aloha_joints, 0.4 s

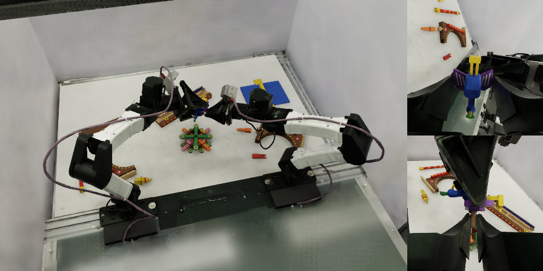R joints 48 48 29 15 -16 -14, 195 -34 256, 45 89 -6, 88 -43 22, 7. L joints -37 70 50 1 37 -57, 212 -9 270, 25 -93 -27, -29 -34 90, 65. Camera -595 162 1148, 61 -14 -78, -22 -98 0
[-0.651, 1.227, 0.871, 0.022, 0.639, -0.988, 0.76, 0.836, 0.839, 0.511, 0.269, -0.274, -0.237, 0.08]

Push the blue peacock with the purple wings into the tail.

[-0.642, 1.211, 0.844, 0.071, 0.637, -0.988, 0.28, 0.837, 0.839, 0.511, 0.269, -0.274, -0.237, 0.00]
